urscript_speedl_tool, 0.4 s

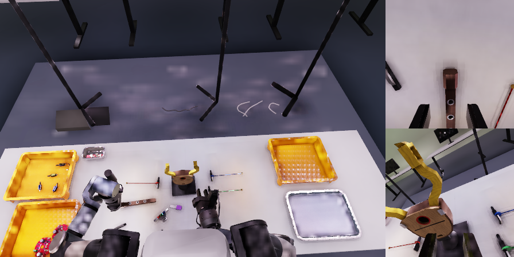R 36 1116 396, -20 23 95, 89 45 8, 27. L -413 1228 377, -3 100 2, -13 -2 99, 37. Camera 1317, -1 82 57, 100 1 0

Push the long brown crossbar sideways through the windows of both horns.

speedl(in_tool([0.000, 0.000, 0.000, 0.00, 0.00, 0.00]), a=5) # right
rq_move(108) # right
speedl(in_tool([0.003, 0.000, 0.031, 0.04, 0.00, -0.04]), a=5) # left
rq_move(40) # left
